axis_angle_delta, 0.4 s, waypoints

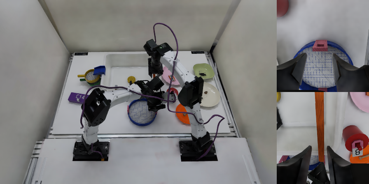R 400 -71 173, 31 -2 -95, 1 -100 2, 30. L 223 -76 94, -2 -54 -84, -100 5 -1, 50. Camera -201 36 959, 52 0 -85, -1 -100 0

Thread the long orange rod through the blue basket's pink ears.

right position: 0.5 -0.2 -2.0; rotation: 0.67 -0.38 0.64 0.7
left position: -0.2 -0.6 -2.2; rotation: 0.68 0.36 0.63 0.9; gripper: 5.0
